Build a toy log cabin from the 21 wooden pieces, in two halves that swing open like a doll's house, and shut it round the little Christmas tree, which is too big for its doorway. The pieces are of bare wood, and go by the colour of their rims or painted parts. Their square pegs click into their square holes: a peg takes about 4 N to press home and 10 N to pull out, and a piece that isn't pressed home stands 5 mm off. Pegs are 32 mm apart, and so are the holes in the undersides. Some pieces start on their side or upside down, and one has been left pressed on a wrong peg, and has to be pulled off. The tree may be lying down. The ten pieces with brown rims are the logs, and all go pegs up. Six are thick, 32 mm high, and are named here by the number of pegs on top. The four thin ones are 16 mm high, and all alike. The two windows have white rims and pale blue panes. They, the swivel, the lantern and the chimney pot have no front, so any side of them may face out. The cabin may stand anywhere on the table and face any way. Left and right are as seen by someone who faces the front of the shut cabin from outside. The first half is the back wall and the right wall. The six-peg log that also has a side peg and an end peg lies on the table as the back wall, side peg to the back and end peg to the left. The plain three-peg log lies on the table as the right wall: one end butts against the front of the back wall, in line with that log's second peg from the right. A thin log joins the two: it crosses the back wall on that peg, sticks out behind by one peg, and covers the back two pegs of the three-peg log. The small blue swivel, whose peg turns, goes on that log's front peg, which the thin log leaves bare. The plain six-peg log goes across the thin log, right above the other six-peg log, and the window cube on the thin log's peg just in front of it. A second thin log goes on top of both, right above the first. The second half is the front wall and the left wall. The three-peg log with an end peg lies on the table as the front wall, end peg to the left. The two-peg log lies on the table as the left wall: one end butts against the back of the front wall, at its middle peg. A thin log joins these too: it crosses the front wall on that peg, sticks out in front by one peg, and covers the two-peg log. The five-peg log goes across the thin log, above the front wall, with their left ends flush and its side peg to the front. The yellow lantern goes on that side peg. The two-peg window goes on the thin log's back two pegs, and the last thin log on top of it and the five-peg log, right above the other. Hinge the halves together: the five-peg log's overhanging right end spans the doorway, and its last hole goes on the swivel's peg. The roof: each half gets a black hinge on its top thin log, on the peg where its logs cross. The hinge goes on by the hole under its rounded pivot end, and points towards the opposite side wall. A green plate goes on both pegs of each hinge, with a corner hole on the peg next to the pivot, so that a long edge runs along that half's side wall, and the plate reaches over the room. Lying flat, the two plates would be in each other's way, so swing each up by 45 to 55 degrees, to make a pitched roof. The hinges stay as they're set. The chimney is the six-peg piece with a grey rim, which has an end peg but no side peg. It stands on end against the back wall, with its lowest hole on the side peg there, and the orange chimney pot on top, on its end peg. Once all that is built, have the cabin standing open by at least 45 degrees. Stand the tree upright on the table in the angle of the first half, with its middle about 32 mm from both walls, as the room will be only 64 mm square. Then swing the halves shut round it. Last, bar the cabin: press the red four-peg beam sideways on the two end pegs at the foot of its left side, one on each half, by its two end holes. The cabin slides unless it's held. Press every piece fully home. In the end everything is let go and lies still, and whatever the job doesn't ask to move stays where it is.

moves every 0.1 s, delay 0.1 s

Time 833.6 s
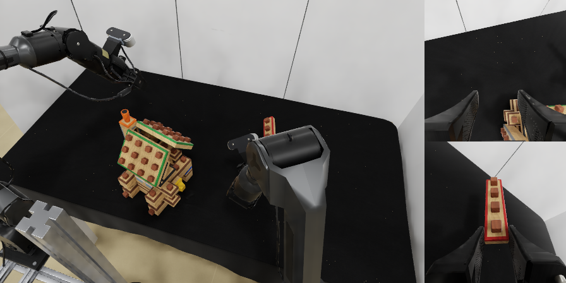C551 R538663378537536585576435494031 L456630405541582541578492437052

R491494507500491491490 L533509496496508501500
R490494508500491490490 L537510495496509501500
R489494508499489488490 L544512494496511500500
R492495507500492491490 L533509494497508501500
R491495507501492491490 L532510492496508501500
